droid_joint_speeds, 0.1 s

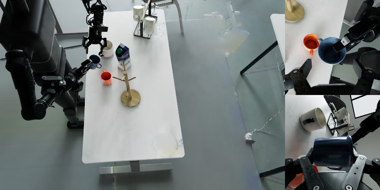R joints 13 -35 15 109 -37 -16 21, 270 -34 171, 60 76 -27, 40 1 92, 73. L joints -89 24 11 -87 80 -38 -26, 289 4 217, -16 -60 -79, -88 -27 39, 88. Camera 562 -919 1443, 1 46 -89, 100 -3 0

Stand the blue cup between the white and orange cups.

[0.00, 0.00, 0.00, 0.00, 0.00, 0.00, 0.00, 0.63, 0.07, -0.13, 0.01, 0.06, -0.02, 0.05, 0.09, 0.00]
